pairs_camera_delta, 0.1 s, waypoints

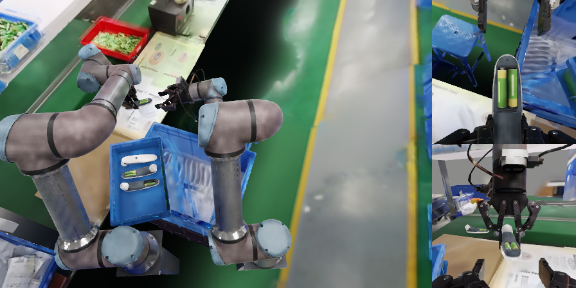R -263 -200 1169, -93 13 35, 9 -84 54, 70. L -377 -188 1208, 35 53 77, -6 83 -55, 33. Camera 1181, 0 -49 -87

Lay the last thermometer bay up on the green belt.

R: position x=+34 y=+26 z=-48 rotation rx=+2.3 ry=+3.1 rz=+4.6 grip=-1 | L: position x=-91 y=+2 z=+43 rotation rx=-3.2 ry=-11.0 rz=-8.0 grip=-33
